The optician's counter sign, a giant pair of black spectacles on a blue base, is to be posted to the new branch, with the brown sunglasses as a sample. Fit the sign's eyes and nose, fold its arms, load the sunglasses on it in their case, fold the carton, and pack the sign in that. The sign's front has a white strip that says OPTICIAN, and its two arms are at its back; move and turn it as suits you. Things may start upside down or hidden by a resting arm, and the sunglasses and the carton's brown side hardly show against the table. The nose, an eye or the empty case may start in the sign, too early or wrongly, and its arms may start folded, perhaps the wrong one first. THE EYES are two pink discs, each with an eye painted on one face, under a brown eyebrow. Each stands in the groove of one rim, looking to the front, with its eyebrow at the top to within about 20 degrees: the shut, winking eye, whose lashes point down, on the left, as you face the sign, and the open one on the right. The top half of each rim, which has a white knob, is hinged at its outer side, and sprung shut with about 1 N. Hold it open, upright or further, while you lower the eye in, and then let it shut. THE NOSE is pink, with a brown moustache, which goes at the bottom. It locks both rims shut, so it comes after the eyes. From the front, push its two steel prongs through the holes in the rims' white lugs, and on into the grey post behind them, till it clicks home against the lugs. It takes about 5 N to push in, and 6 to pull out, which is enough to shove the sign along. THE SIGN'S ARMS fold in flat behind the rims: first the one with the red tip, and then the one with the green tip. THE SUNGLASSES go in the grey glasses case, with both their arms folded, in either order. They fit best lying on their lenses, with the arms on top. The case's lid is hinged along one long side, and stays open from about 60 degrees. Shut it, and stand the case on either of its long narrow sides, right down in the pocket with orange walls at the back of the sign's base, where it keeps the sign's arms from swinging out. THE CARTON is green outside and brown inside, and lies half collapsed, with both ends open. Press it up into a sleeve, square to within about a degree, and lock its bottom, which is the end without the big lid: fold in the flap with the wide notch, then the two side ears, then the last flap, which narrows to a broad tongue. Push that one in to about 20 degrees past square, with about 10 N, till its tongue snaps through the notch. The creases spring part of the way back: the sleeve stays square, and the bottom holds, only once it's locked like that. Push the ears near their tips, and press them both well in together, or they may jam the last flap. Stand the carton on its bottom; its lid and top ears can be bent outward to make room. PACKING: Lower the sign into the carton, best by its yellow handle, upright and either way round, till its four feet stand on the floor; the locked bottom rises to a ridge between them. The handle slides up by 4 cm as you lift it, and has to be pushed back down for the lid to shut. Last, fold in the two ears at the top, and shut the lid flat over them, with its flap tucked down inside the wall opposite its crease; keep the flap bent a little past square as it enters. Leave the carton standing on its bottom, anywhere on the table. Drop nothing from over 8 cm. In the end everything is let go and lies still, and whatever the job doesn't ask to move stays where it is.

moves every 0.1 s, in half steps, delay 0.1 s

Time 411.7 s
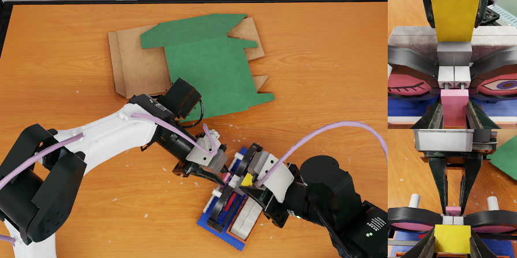C567 R524677295430557543553500585026 L516690300573550454448499415020

L517496490
L521496487
L523496488506504501490
L519496491
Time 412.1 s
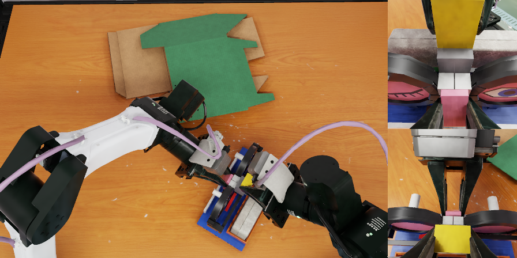C567 R524677295431558543553500585026 L518690299573550454448498414020

L521496487
L520496489
L520496489
L520496489
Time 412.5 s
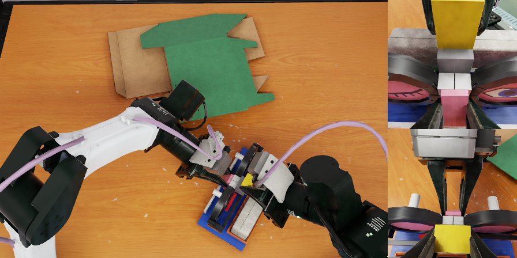C567 R524677294431558543553500585026 L518690299573551455449497414020

L520496489
L520496489
L520496489
L520496489
L520498489
L520496489
L520496489
L520496489
L520496489
L520496489
L517496490
L517494492
L511492494504504500514
L508488497504504500506
L490476507504504500516
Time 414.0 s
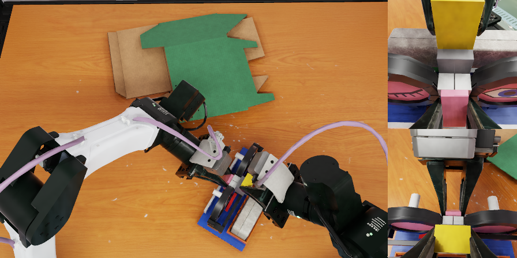C567 R524677294431558543553500585026 L518690299573551455449497414025

L473464516504504500508
L454450534505502498514
L438442547503500497507
L430442550503498497500
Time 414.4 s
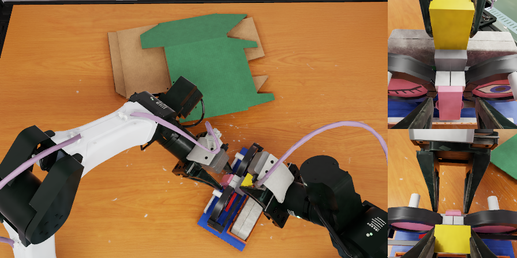C567 R524677294431558543553500585026 L516688299572551453447496415039

R516484503501508503490 L428450549496490498500
R531470503501516503490 L429462547488484501500
R530470502501514503490 L449472532490486502500
R557476505500528500490 L454474541486480502500
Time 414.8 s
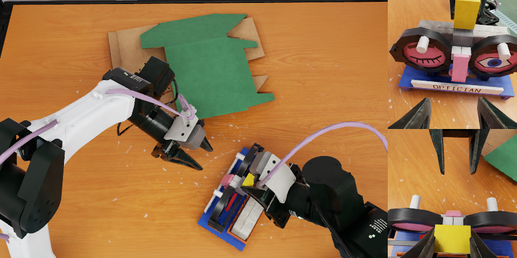C567 R525676294431557545554500584026 L505682309576550458455493411043

R578490506498540499490 L456480546483474503500
R570496505497536497490 L465480539486478502500
R582504503495542496490 L458482551481470503500
R588516504493544495490 L455484557476466505500
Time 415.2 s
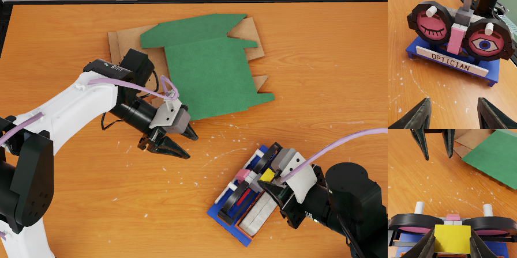C567 R532672296436554555565500576026 L499681314579549462464487408043

R575518505493538495490 L465484546481474504500
R586522503492544494490 L459486554479470504500
R590526500490546493490 L457486558476466505500
R572528499490536493490 L466490546479472504500
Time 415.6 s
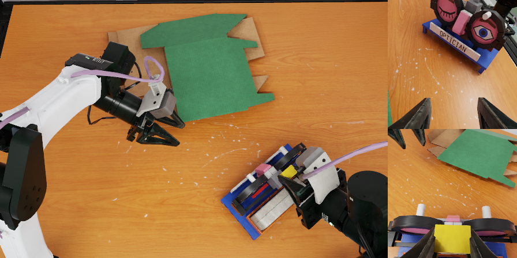C567 R543669297447552567579500562026 L492680321583547471479477405043

R586530499488542493490 L458492556476468505500
R589532496487544494490 L455492561476466505500
R573530493489536495490 L466494553481472504500
R580528492489540495490 L458496560478468506495
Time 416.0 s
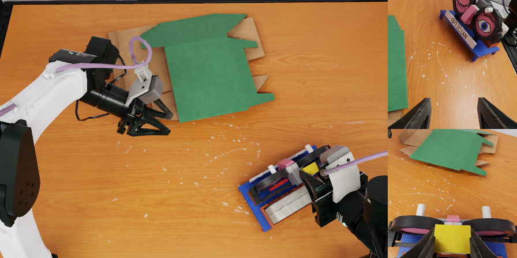C567 R555670299462552576590500544026 L486678328586546478495466406043

R578528491489540495490 L456500566475466507495
R563526491488530497490 L464500556481472504500
R577526490488538497490 L456504566478466506500
R577524490490538498490 L450508568475464507500
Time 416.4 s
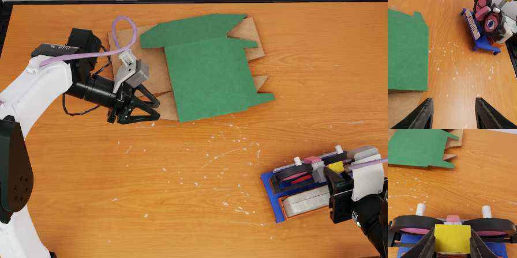C567 R566670300479553582597500525026 L480677334588546487509456410038

R556520488492528499490 L462508557480472506500
R564518489492532499490 L455510567480468506500
R565516492494532499490 L450512570476464509500
R552514492494526499490 L459514558481470509500
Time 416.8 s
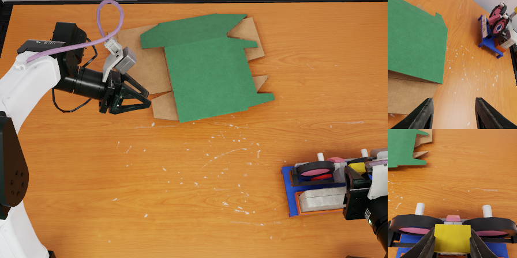C567 R576671300495555584600500506026 L475676341589546495522447418038

R566514494494534499490 L450518568478466510500
R567514497496534500490 L446524572477464512500
R553512499496526500490 L455526563482470512500
R570510500497536501490 L446532568478466514495
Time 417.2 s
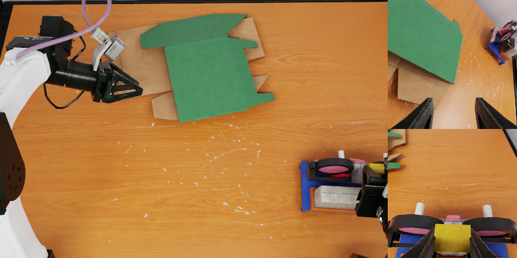C567 R587672300510556583599500489026 L470676348589546503534439429038

R574510502497538501490 L442536573476462515495
R561510501497532501490 L452532564483470514500
R577510499497540501490 L442538571480464515500
R583510500497546501490 L437540573478462514500
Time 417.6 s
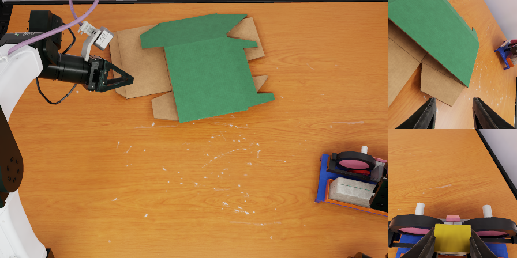C567 R595672301521556580597500475026 L464678354587548509544433440034

R569510498497538501490 L448534564483468514500
R579512495497544501490 L440536572480464515500
R582512493499548502490 L436540575477460516500
R572522490499542502490 L427542586475454517500
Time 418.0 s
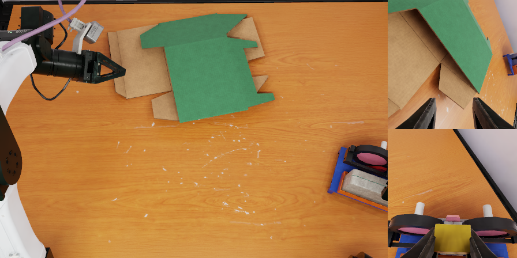C567 R605672302534556576591500459026 L458681362584552517554428456034

R555534489499534502490 L418546591473450516500
R532532488499522502490 L416548592470448518500
R516530488499514502490 L420546587471450516500
R511520490499512502490 L435538568477460516500
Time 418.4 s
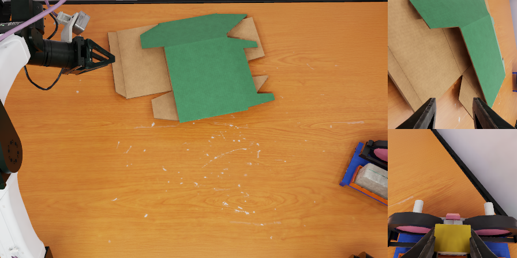C567 R611674302543556571586500449026 L451684371578557524562426476034

R509518489499512502490 L442536557478466514500
R509516489499510502490 L446534548481470513500
R509516491497510501490 L447532546483472514500
R506516492497508501490 L449536536484474512500
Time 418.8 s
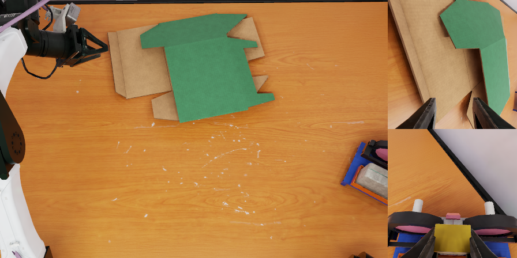C567 R612674302544556571585500447026 L444687380572562530567426494034

R506516492499508502490 L453534532484476512500
R507516490499508502490 L461530524488482512500
R507516490497508501490 L463528523490484513500
R506516492497506501490 L462528522491484511500
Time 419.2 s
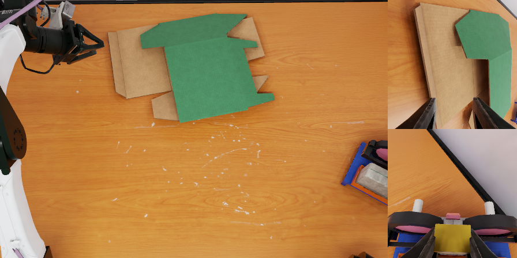C567 R612674302544556570585500447026 L441688383569565532568426504034

R506516492497506501490 L460528526493484512500
R506516492499506502490 L457530527493484512500
R504516491499506502490 L459530523493484512500
R504516491497506501490 L465528520493488512500
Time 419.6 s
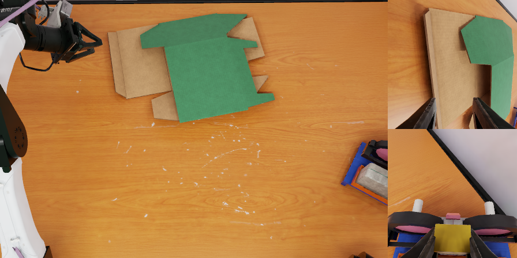C567 R612674302544556570585500447026 L440689385567566533568427509034

R504516491497506501490 L469524515494490513500
R506516492497506503490 L472522514497492512500
R506516492499506502490 L473524512497494512500
R504516491497506501490 L473522512497494512500
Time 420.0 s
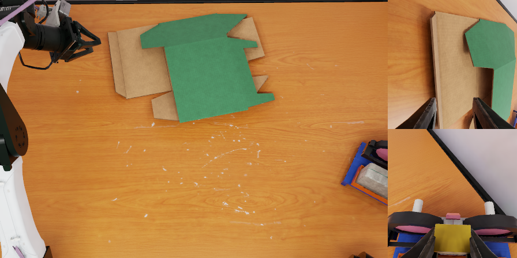C567 R612674302544556570585500447026 L439690385566567533568428511034

R504516491499506502490 L473522512497494512500
R504516491499506502490 L473522512498494510500
R504516491497506501490 L474524510500494511500
R506518492497506503490 L473524512500494511500
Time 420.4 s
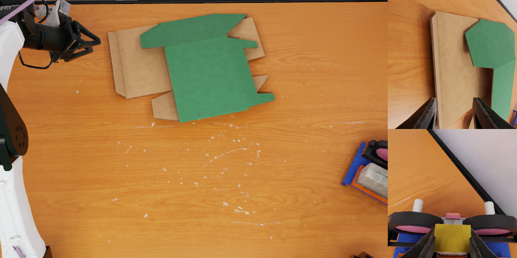C567 R612674302544556570585500447026 L439689385566568533568428512034

R506518492497506503490 L473524512500494511500
R504516491499506502490 L473524512500494511500
R504516491499506502490 L473524512500494511500
R504516491499506502490 L473524512500494511500
R504516491497506503490 L475522511500494511500
R504518491497506503490 L483518510499496508500
R506516492497506503490 L491506509
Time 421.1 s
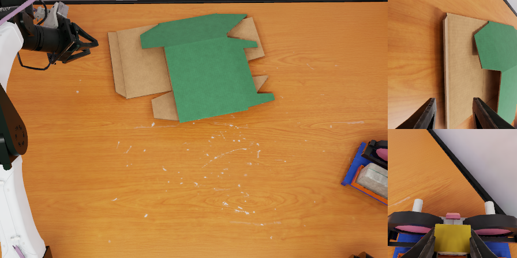C567 R612674302544556570585500447026 L437692386564570533570430514034

R504514491499506502490 L498496510
R504514491499506502490 L499494506
R504514491499506502490 L500494504
R503516493497506503490 L501496503
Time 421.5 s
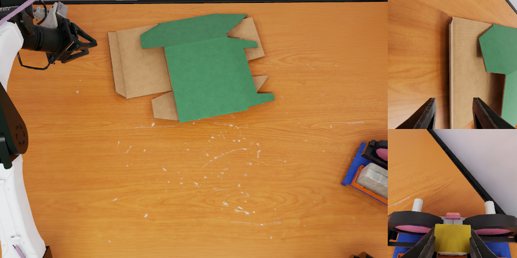C567 R612675302544556570585500447026 L435693387562571534571431515034

R503516493497506503490 L501496503
R503514493497506503490 L501496503
R503512493497506501490 L501496503
R503510493 L501496503
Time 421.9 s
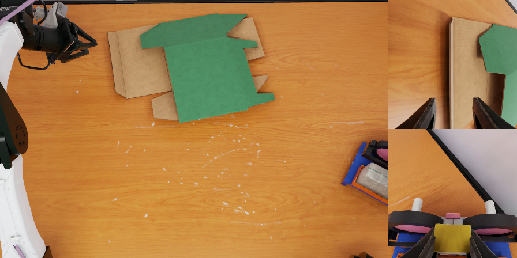C567 R613675302545556570584500446026 L435693387562571534571431515034

R502510495
R501510494
R501510494
R501510494
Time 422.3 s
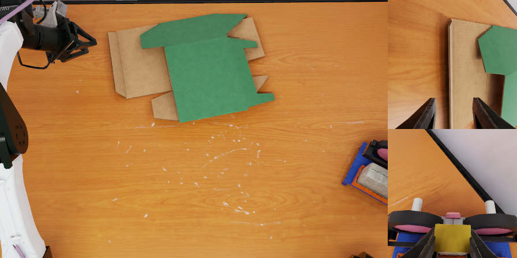C567 R613675302545556570584500446026 L435692387562571534571431515034

R502512495
R502512495
R501510494
R501510494
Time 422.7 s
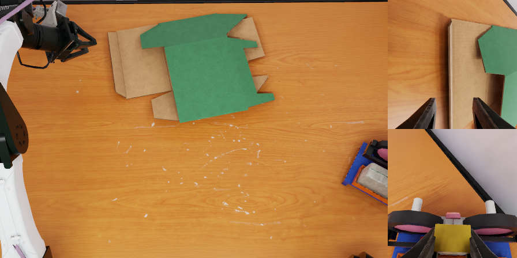C567 R613675302546556570584500445026 L435692387562571534571431515034

R501510494
R501510494
R501512494 L509508504502500501494
R501512494 L515516506501500503494
R501512494497502503514 L527534514500500504493
R501514494 L537552521499500508500
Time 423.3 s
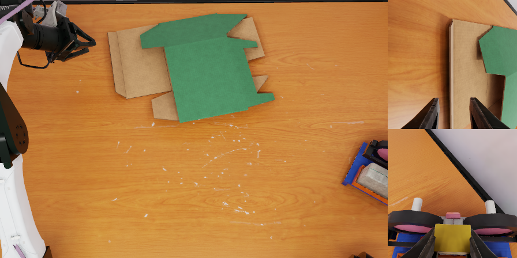C567 R613675302546556569584500445027 L435693387561571534572432515028

R501512494497502503517 L547562523499500508500
R493514497498500504506 L546560525499500506500
R482500487498498505509 L536544527505498504500
R475486478498496505506 L526532529505498502500
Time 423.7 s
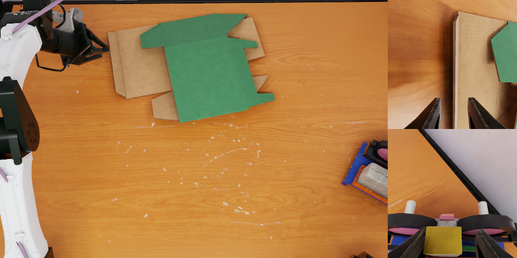C567 R615675301549555568582498443044 L442702389559574531574435516025

R469478471497496507500 L517520525508496501500
R467470470497494507500 L513514521506498501500
R467472475494494508500 L511506516506498501500
R469484475491494509500 L510506511
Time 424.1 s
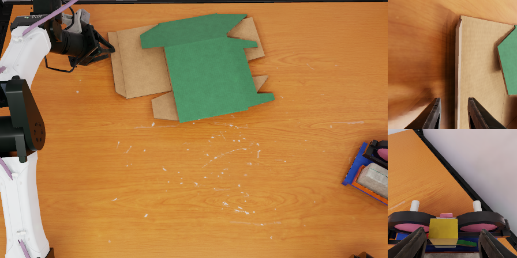C567 R613669298550552569581498442049 L444705391558575532574435516025

R470494478491494511500 L509506510
R473498482491494509500 L508506508
R474496484493494510500 L508506506
R475494487494494508500 L507504505
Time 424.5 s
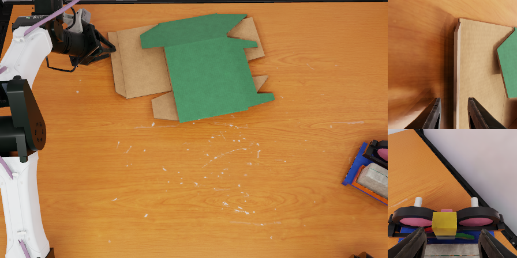C567 R611667295550554568581498442049 L444706392558574533574435516025

R476490485497494507500 L507504505
R475488487497494507500 L507504505
R477490488497494507500 L507504505
R480494491497494507500 L507504505
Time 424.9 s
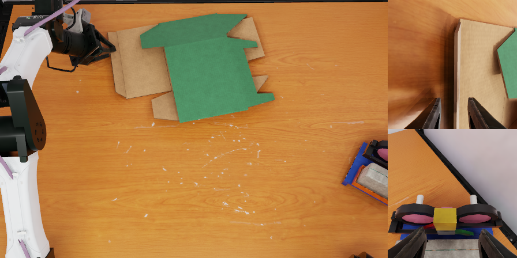C567 R610665294550554568581498442049 L444706392558574533574435516025

R481500494497494507500 L507504505
R481502494497494507500 L507504505
R482502496497494507500 L507502505
R482500496497494507500 L507502503
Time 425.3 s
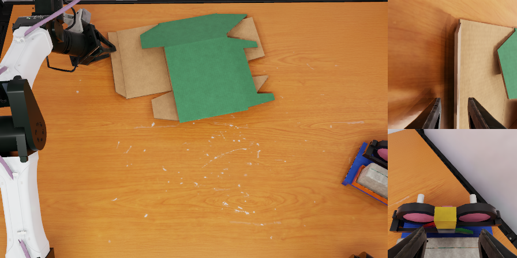C567 R610665294550554568581498442049 L444706392558574533574435516025

R482500496497494507500 L505504502
R484500497497494507500 L502504501
R484500497498494505500 L500504500
R484500497498494505500 L501504498
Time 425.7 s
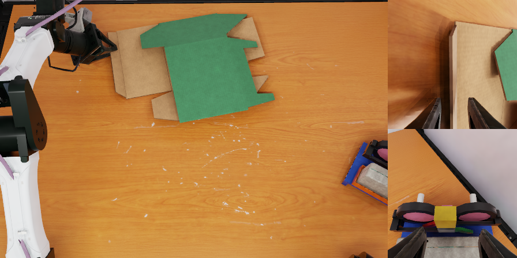C567 R610665293549555568581498442049 L445706393558574534574435515025

R484500497498494505500 L501504498
R485500495498494505500 L501504498
R485500495498494505500 L501504498
R484500497498494505500 L501504498
R484500497498494505500 L501504498
R484500497497494507500 L501506498
R484500497498494505500 L500504496
R484500497498494505500 L500504496
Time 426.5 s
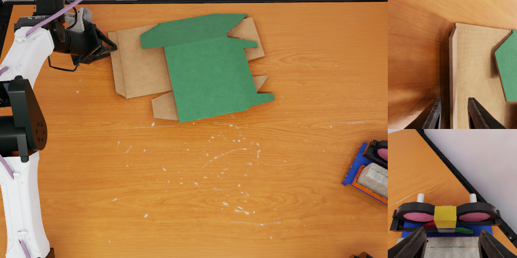C567 R610665293549555568581498442049 L445706393558574535574435515025

R484500497498494505500 L502504496
R484500497498494505500
R484500497497494507500
R484500497498494505500
R485500495498494505500
R484500497498494505500
R484500497498494505500
R484500497498494505500
R484500497498494505500
R485500495498494505500
R484500497498494505500
R484500497498494505500
R484500497497494507500
R464498508498494514500 L498498499500500500492
R442496522499492522500 L498500499500500500492
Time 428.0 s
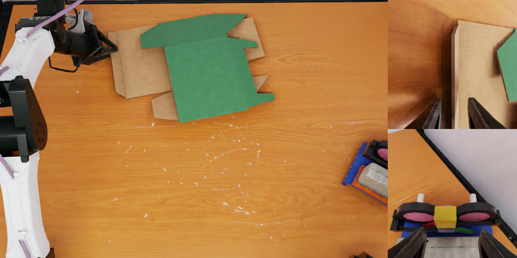C567 R610665293550555568581498442049 L445706393558574534574435515024

R418496536501490531500 L500500500500500500486
R413500538501496538500 L498498499500500500488
R420502532498504539500 L499498502500500500490
R442502518497510531500 L499498502500500500494
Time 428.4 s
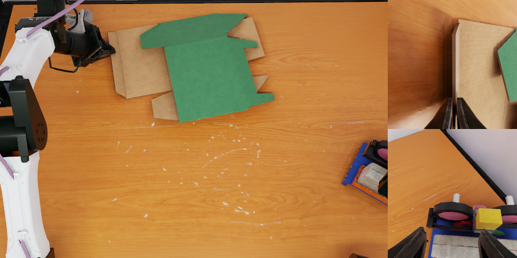C567 R598663301536557573586509450049 L445706393558574534574435516005

R444500517499510532500
R444498519499510532500
R429494528500506535500 L494502499
R437496524498504530500 L494502499
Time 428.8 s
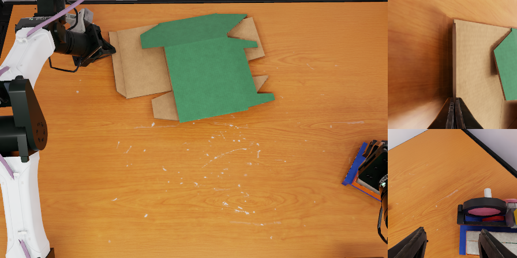C567 R588663306528561574584521450049 L446706393559573534573434515002

R437498523498504530500 L496502500
R435496524501504531500 L496500500
R417492529502500534500 L496500500
R432492525502500529500 L496500498
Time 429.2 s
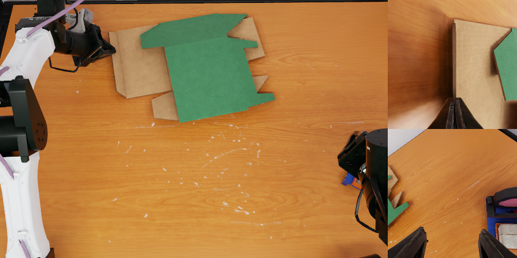C567 R578663311520565574581532450049 L446706393559573534573434515002

R431494522502502529500 L496500498
R428494520504502530500 L496500498
R409494523505498533500 L496500500
R428492519503498528500 L496500500
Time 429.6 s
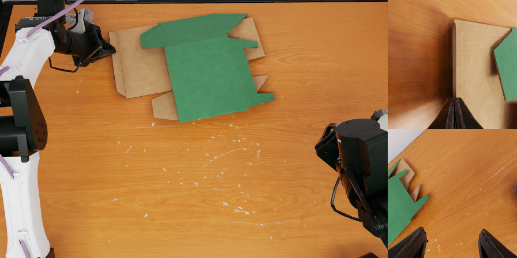C567 R567665315511566574576542451049 L446706393559573534573434515002

R429496517503500528500
R424498513505500528500 L496500500
R407502513506498531500 L496500498
R425504511502498525500
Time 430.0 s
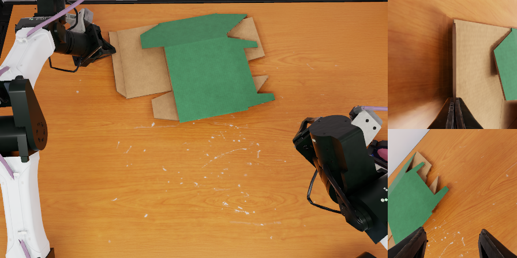C567 R556666318502565576571552453049 L446706393559573534573434515002

R428510510502500525500 L491500490499496502498
R424514508501500527500 L487500479499492502498
R407518507502498529500 L482500470498488504498
R424522504498498523500 L482500472498490504498
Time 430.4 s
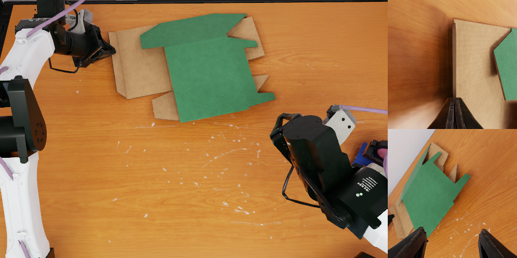C567 R546666321494563578565561455049 L446706392559573535573433516002

R427524503499498522500 L476498461498484505498
R427526503498498523500 L469498447498480505498
R411532502499496526500 L461498430498474505498
R428532499497496521500 L463498446498476505498
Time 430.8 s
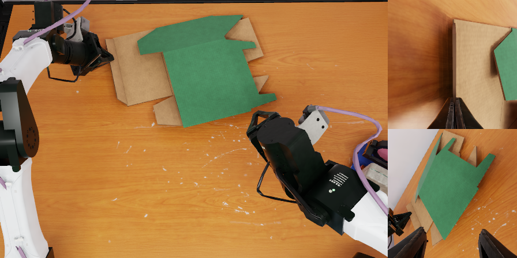C567 R534668323485560579557570458049 L445706387557573537573434519002

R428530501497496521500 L459498449498472505498
R423526501499496522500 L459498449496468505498
R410530502500496524500 L455500434496464505498
R425526497500496520500 L458500446496470505498
